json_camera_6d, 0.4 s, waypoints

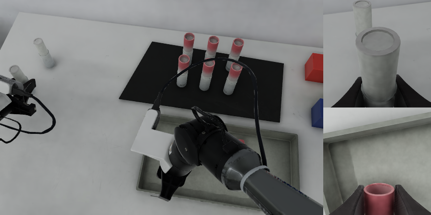R 18 132 660, -18 40 90, 35 -83 44, 24. L -313 -54 730, 34 -57 75, 93 31 -18, 23. Camera 681, 0 -47 -88
{"right": {"position": [0.018, 0.132, 0.660], "rotation": [-0.920, -0.391, -0.015, 0.345, -0.829, 0.440], "gripper": 0.024}, "left": {"position": [-0.313, -0.054, 0.730], "rotation": [0.132, -0.759, -0.638, 0.933, 0.313, -0.179], "gripper": 0.023}}

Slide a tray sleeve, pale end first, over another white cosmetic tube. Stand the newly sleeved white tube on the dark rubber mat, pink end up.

{"right": {"position": [0.022, 0.054, 0.595], "rotation": [-0.625, -0.708, -0.328, 0.708, -0.692, 0.143], "gripper": 0.013}, "left": {"position": [-0.222, -0.042, 0.676], "rotation": [0.188, -0.743, -0.642, 0.829, 0.471, -0.303], "gripper": 0.011}}
